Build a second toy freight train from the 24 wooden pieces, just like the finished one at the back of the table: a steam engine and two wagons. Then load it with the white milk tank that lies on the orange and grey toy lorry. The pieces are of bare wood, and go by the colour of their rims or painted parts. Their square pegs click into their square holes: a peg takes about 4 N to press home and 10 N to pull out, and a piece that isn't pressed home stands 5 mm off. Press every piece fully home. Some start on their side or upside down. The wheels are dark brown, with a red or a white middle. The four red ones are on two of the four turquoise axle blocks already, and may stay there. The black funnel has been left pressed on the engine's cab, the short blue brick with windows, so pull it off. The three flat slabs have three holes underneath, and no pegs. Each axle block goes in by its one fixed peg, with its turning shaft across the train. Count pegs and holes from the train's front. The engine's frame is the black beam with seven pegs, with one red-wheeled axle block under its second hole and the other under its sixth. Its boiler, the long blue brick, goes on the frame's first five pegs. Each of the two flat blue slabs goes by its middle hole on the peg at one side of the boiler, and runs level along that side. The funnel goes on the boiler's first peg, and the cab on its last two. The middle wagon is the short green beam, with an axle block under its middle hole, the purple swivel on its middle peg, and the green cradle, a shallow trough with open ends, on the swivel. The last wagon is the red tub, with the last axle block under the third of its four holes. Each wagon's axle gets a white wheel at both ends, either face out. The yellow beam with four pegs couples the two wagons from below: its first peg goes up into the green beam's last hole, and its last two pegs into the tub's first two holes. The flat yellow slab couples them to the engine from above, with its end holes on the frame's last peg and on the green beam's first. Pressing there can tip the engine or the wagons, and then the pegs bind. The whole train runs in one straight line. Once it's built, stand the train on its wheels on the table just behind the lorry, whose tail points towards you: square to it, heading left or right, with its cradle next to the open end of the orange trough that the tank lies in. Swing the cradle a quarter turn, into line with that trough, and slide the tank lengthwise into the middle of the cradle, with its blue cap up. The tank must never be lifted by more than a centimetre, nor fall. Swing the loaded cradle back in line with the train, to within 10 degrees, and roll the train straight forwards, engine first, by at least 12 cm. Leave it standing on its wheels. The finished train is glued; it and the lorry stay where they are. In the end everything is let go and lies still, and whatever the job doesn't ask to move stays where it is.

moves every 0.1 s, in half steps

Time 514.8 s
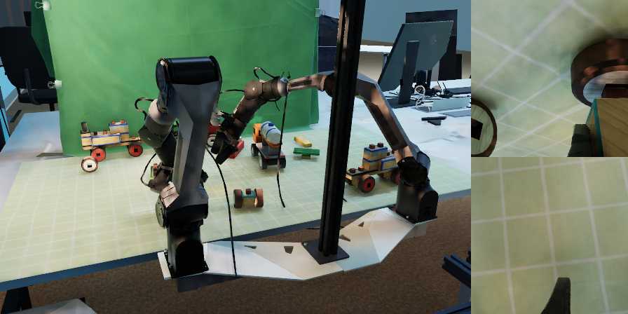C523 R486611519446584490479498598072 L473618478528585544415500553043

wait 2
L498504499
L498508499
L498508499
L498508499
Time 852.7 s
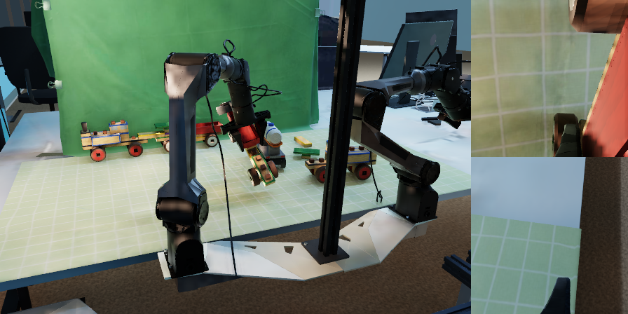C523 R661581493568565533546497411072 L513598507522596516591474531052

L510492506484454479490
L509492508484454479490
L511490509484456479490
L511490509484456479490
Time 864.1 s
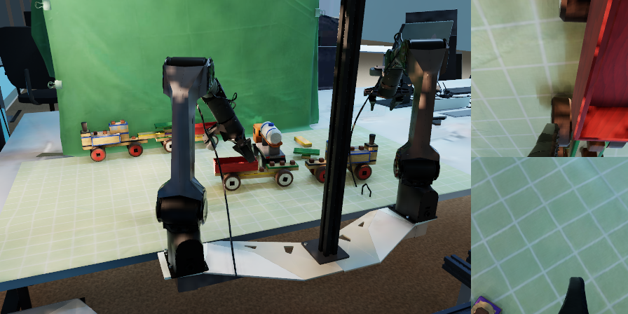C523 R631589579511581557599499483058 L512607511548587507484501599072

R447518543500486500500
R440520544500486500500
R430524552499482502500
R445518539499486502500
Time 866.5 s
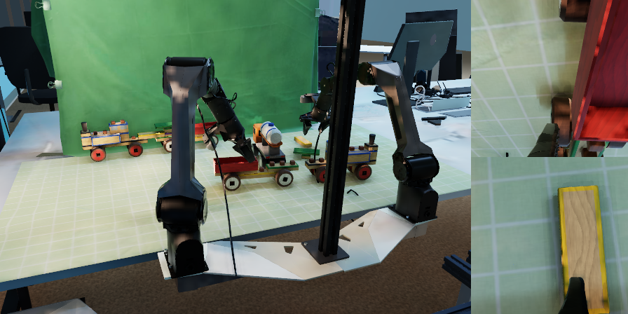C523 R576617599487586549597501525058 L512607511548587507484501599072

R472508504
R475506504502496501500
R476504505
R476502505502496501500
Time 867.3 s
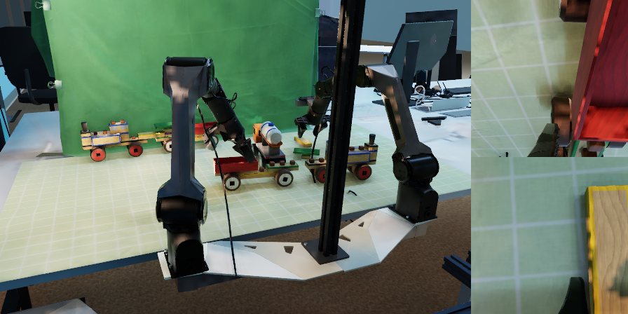C523 R571619599485587548596501528058 L512607511548587507484501599072

R491496504
R493496505
R493494505
R493496505
R493496505
R493496505
R494496503
R494496503
R494496503
R494496503
R494496503
R490510513
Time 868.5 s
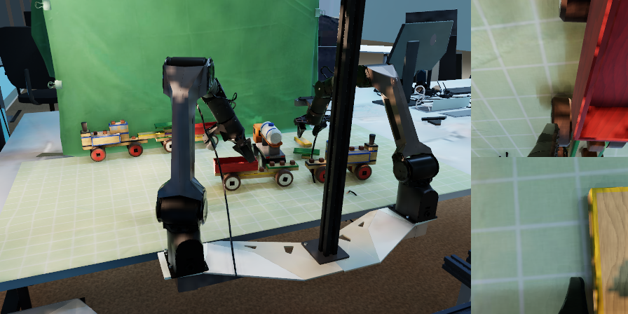C523 R571619599485586548596501528058 L512607511548587507484501599072

R490522522
R489530523
R494524515
R496520511
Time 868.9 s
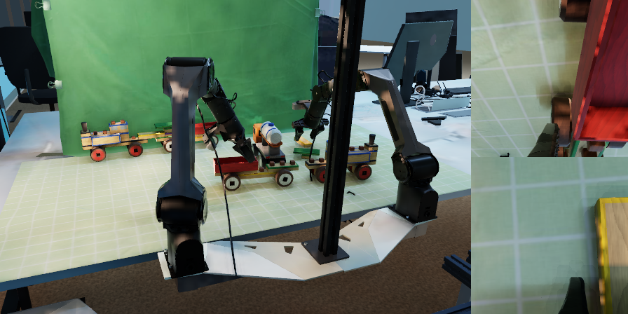C523 R569624602485586548596501528058 L512607511548587507484501599072

R496514511
R495514513
R496514511
R497512510
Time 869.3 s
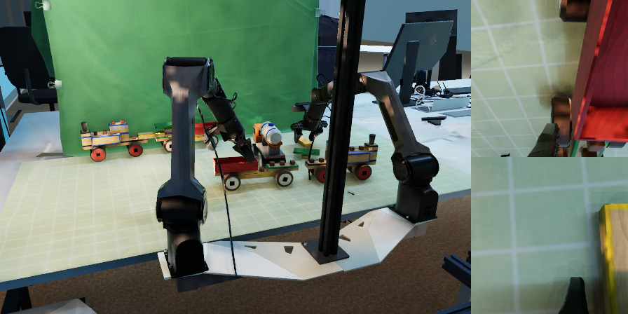C523 R569626604485586548596501528058 L512607511548587507484501599072

R497512510
R497512510
R498510508
R500504504
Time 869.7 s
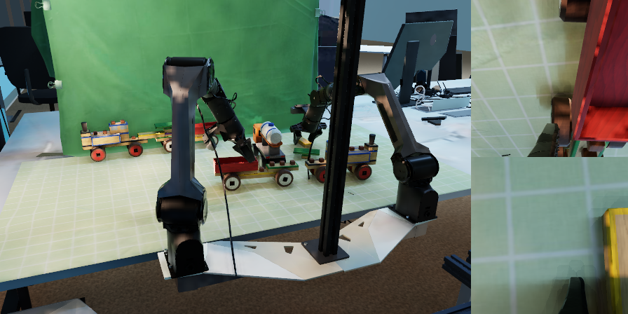C523 R568628605485586548596501528058 L512607511548587507484501599072

hold
hold
hold
R499498502501498498461
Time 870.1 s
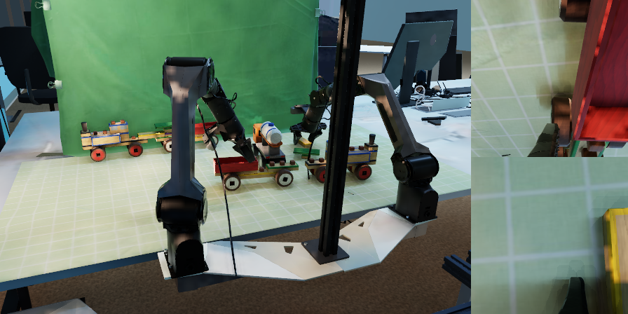C523 R568628605485586548596501528051 L512607511548587507484501599072

R499498502501498498461
R500500500500498500475
R500502500498498499490
R500502500498498499490
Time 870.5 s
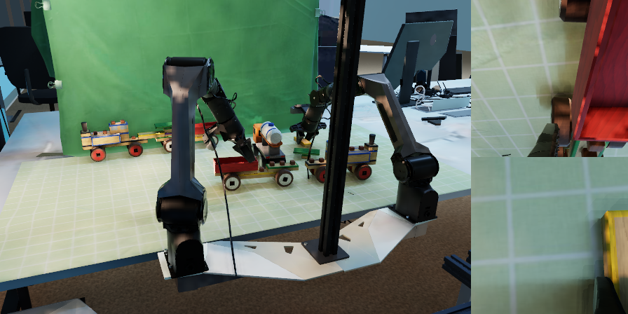C523 R568628605485586549596501528031 L512607511548587507484501599072

R498502499498500499490
R499502495
R499502495
R500502496
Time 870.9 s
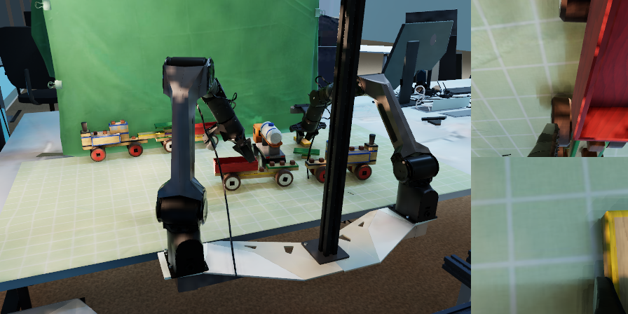C523 R568628606485586549596501528031 L512607511548587507484501599072

R502502497
R503502495
R503502495
R503502495
R501502494
R501504494
R501504494
R501502494
R503502495
R503502495
R501480494
R501458494
R497440470495490497490
R490428450496480495490
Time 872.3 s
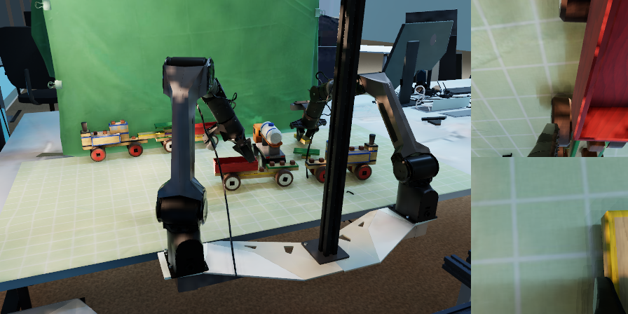C523 R568623604485587548595500530031 L512607511548587507484501599072

R484432428494472494490
R480448414492468493490
R480462407490468494490
R484470405490466494490
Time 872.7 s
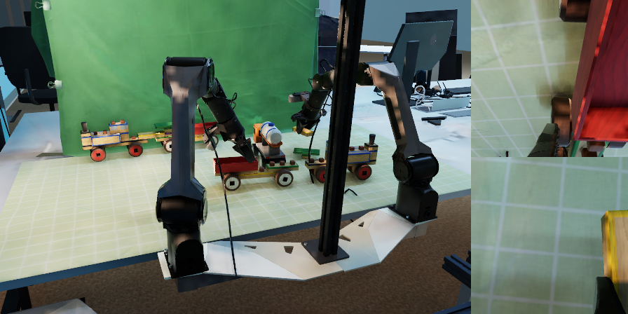C523 R565613593480588543589498546031 L512607511548587507484501599072

R485470403490466494490
R487470402490466494490
R490478429492476498490
R493482429492476498490
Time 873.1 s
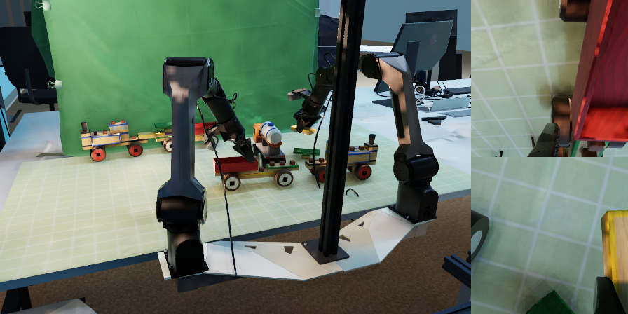C523 R563608581476590537580497560031 L512607511548587507484501599072

R493482420492474498490
R494480404492470498490
R495484425494478499490
R493486424494476499490
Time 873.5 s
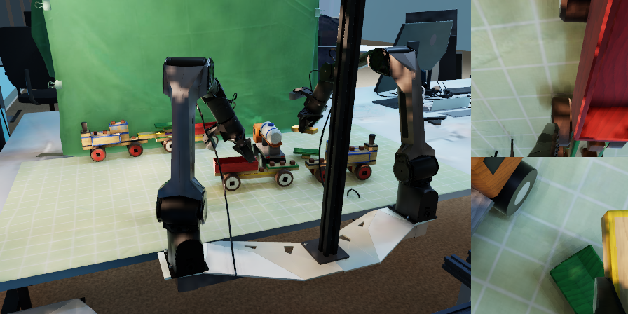C523 R562605570472590532571497570031 L512607511548587507484501599072

R494488418494472499490
R495486405491466499490
R489488399491462499490
R487492395493458500490
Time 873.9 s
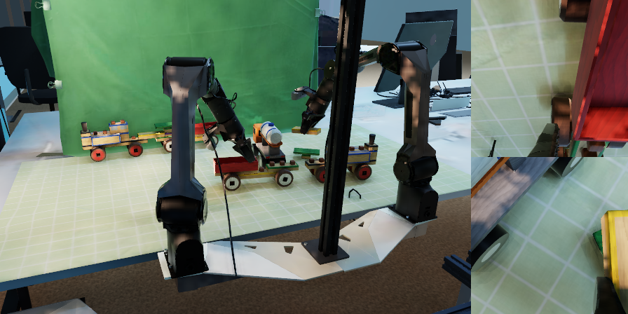C523 R561602557467591525558498581031 L512607511548587507484501599072

R489496415493466500490
R487500416494462503490
R481502413494458503490
R476502405495450504490
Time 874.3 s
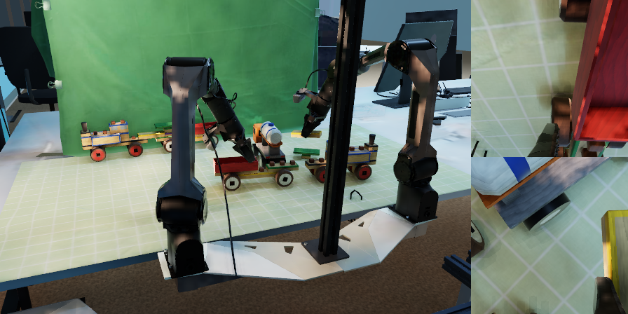C523 R559602545462591517540499592031 L512607511548587507484501599072

R476502403494448506490
R476502405496448507490
R476502405495448509490
R478500406497448510490
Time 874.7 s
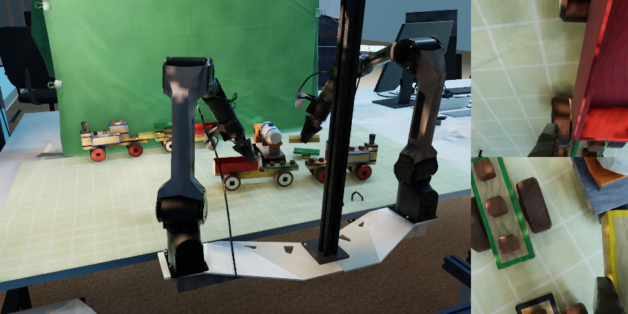C523 R555602533456589506513499599031 L512607511548587507484501599072

R481498410497450510490
R486498429495464509490
R490506438495470509490
R492512447496476507490
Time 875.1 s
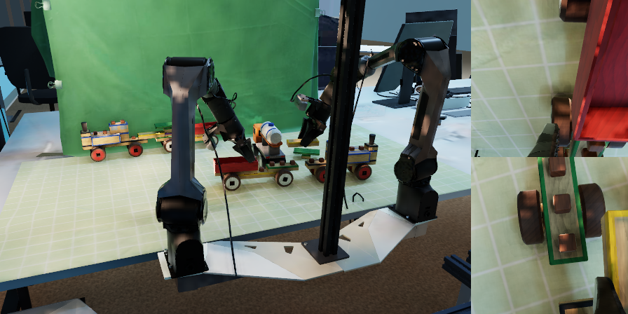C523 R553602523451587498493499600031 L512607511548587507484501599072

R493514452496478507490
R495516465495486504490
R497518477495492504490
R498518483496496502490
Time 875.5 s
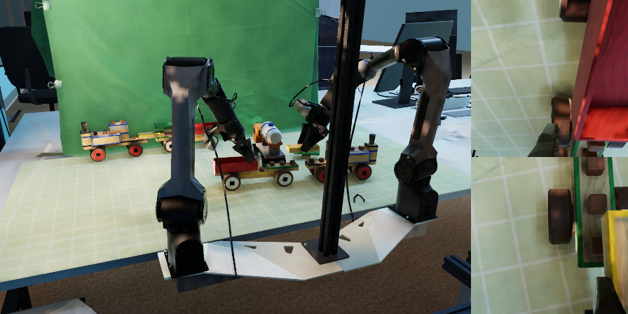C523 R552604519450587493485499599031 L512607511548587507484501599072

R498520487
R500518488
R500520488
R500524488495498501490
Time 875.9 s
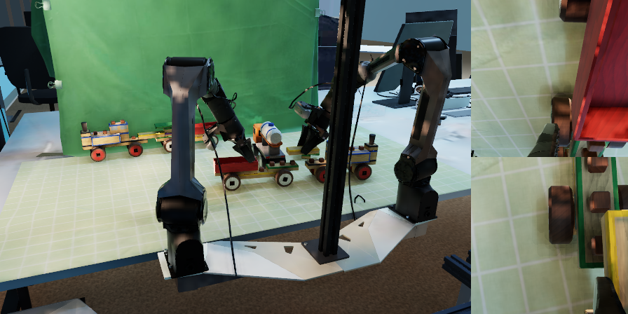C523 R552606519450586494485498599031 L512607511548587507484501599072

R500522488495498501490
R500516488495498501490
R499510490493500500490
R499508490493500500490
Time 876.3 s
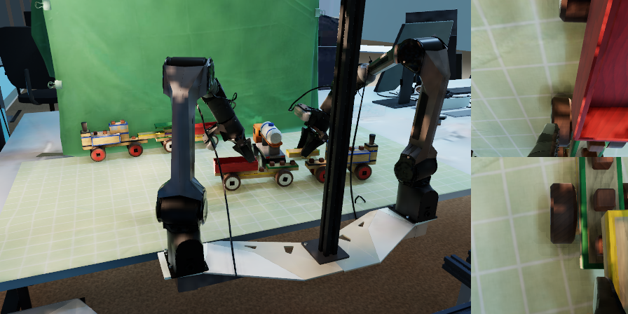C523 R552608519450586494484498599031 L512607511548587507484501599072

R502506489493500500490
R502506489
R499504490
R499504490
R499504490
R499504490
R499504490
R501504491
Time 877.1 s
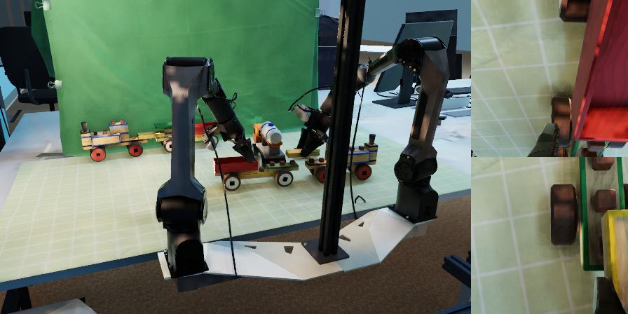C523 R551608519449586493485499599031 L512607511548587507484501599072

R500504493
R501504494
R501504494
R501504494
R503502495
R503502495
R501502494
R501502494
R503502495
R503502495
R504504493497498505490
R507506492497498510490
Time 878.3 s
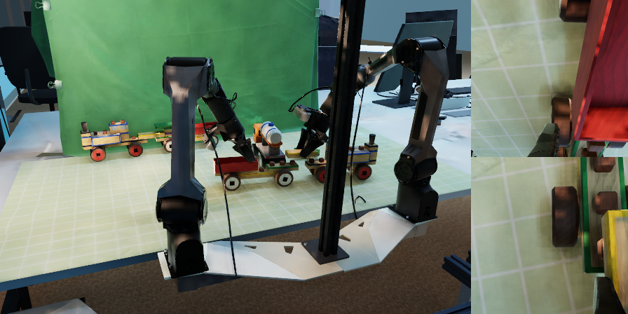C523 R551609518448585492485500599031 L512607511548587507484501599072

R507506492496498514490
R507504492495498516490
R504504493496500511490
R503504495497500505490
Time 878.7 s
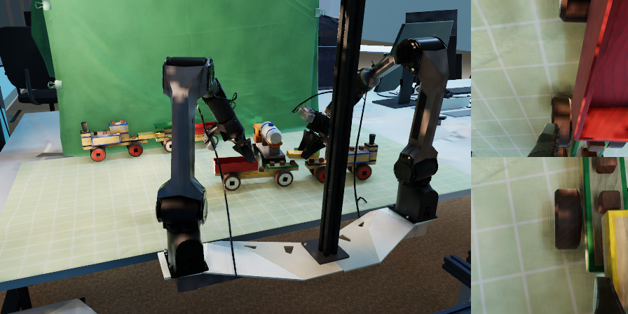C523 R552609518442581491485500599031 L512607511548587507484501599072

R501504494
R503506495
R503506495
R503506495
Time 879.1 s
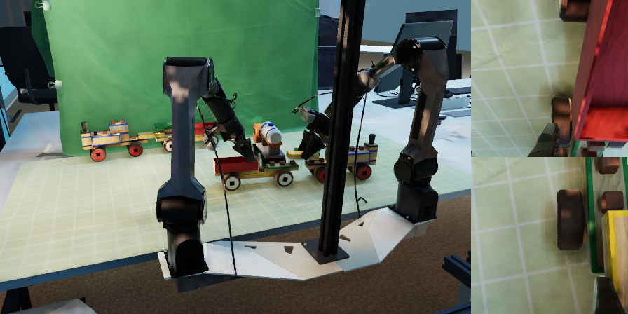C523 R552610518442581491484500599031 L512607511548587507484501599072

R502504497
R502504497
R502504497
R502502497
R504502498
R504504498
R502504497
R502502497
R504502498
R504504498
R502504497
R502506497
R500508496499498502490
R500508496
R499508497
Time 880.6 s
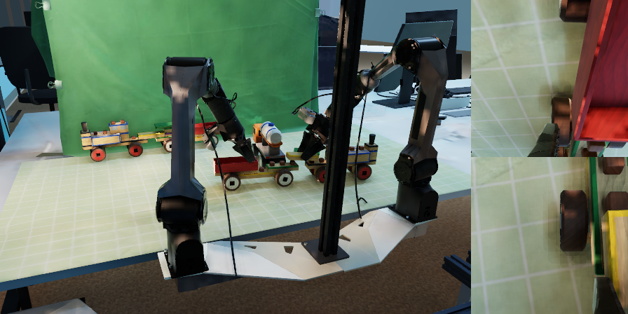C523 R552610517441580490483500599031 L512607511548587507484501599072

R501510498
R504512498
R506512497
R506510497
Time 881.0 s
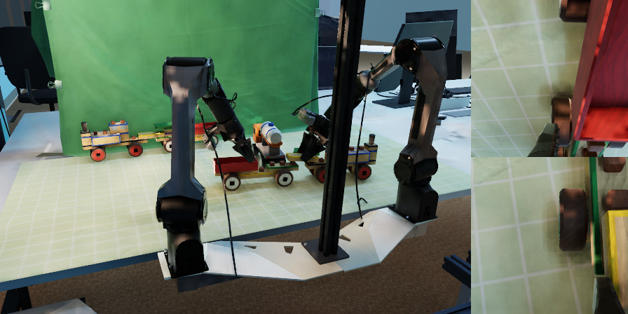C523 R552611517441580490483500599031 L512607511548587507484501599072

R506508497
R506508497
R506508497
R506508497
R506508497
R506508497
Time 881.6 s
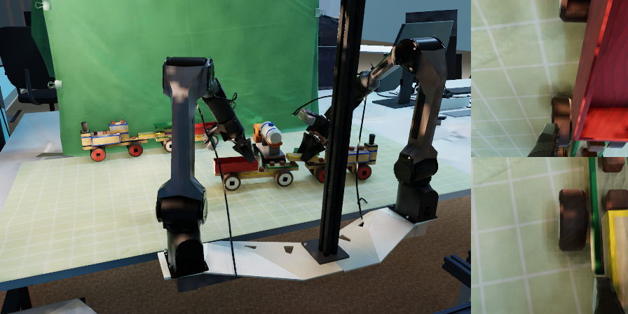C523 R552611517441580490484500599031 L512607511548588507484501599072

R506506497
R505506496
R504506498
R504506498
R504506498
R504504498
R504506498
R504506498
R504504498
R504504498
R504506498
R503504495499500495490
R502504492499500495490
R502504492498500492490
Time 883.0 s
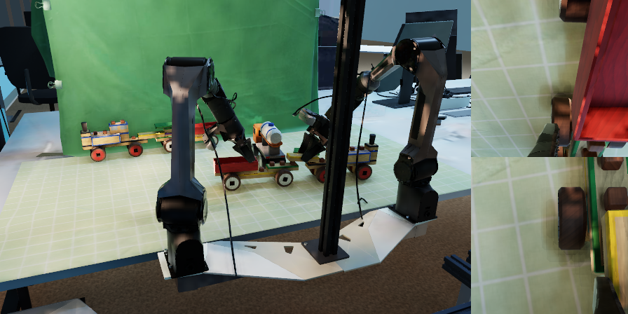C523 R552611517441580491484500599031 L512607511548588507484501599072

R504502493498500492490
R504502493497500494490
R502500492
R500500493
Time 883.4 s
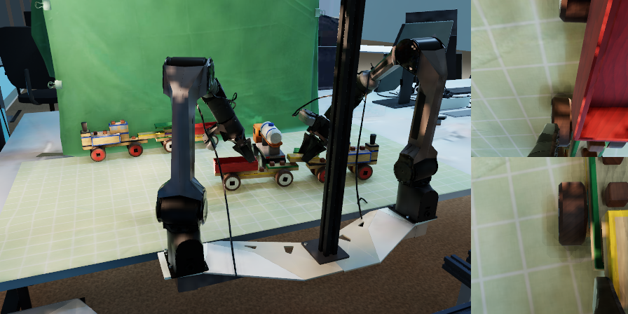C523 R552612517443581491484500599031 L512607511548588507484501599072

R500500493
R500500493
R500500493
R500500493
R500500493
R501500494
